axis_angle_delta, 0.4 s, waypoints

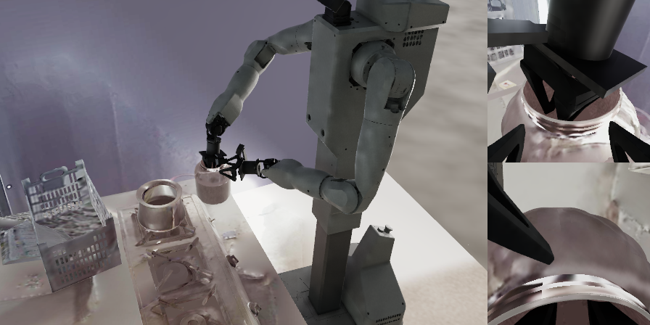R 478 -264 139, 14 16 -98, 98 13 16, 25. L 426 -240 171, 81 -57 -18, -57 -82 1, 70. Base. Head 0 54. Camera 895 1449 1393, -26 -78 -56, -95 31 0

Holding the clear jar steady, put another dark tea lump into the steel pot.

right position: -0.7 -0.7 -1.4; rotation: -0.53 0.35 -0.77 4.9; gripper: 2.5
left position: -0.3 0.3 -1.0; rotation: 0.70 0.67 -0.25 1.5; gripper: 6.9
base: 0.0 0.0 0.0
